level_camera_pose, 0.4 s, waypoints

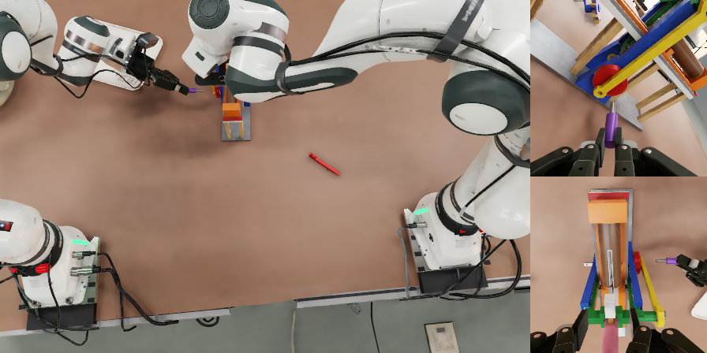R -101 838 613, -1 93 37, -100 0 -2, 48. L -255 1024 642, 86 35 -36, 1 -72 -69, 14. Camera 1088, -1 94 33, 100 1 0
R475710403499593537400500498048 L436756410586535464501428431014

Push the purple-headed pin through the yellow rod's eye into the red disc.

R475709403499593537400500498048 L437760412587536465501429430000
